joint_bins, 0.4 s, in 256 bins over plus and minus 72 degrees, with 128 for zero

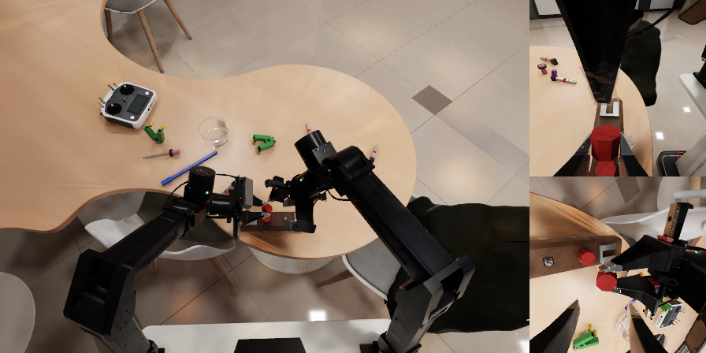R joints 28 108 105 -67 -28 -146, 348 -34 191, 1 55 -83, 1 83 55, 42. L joints -23 105 64 0 63 39, 346 1 140, -2 -95 -30, -100 2 1, 22. Camera 48 6 877, 48 -1 -88, -3 -100 -1

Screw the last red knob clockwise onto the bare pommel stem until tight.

129 129 126 131 129 129 125 128 128 128 128 128 128 35
